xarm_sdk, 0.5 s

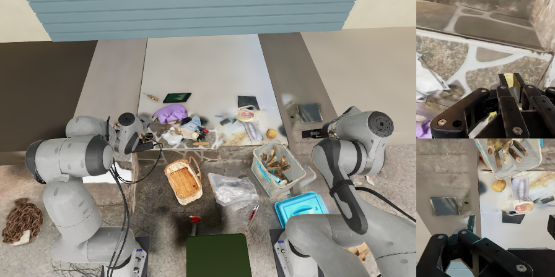R 349 -437 396, 48 2 -88, 0 100 2, 87. L 571 347 61, 26 5 -96, -18 98 0, 14. Camera -138 12 1178, 54 -2 -84, -5 -100 -1
right.set_servo_cartesian([349.0, -437.3, 396.3, 178.7, 28.5, 179.1])
right.set_gripper_position(848)
left.set_servo_cartesian([570.9, 347.2, 60.6, 179.8, 15.6, -169.8])
left.set_gripper_position(134)

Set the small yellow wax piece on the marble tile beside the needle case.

left.set_servo_cartesian([571.4, 319.2, 77.1, 179.9, 15.3, -170.3])
left.set_gripper_position(1)
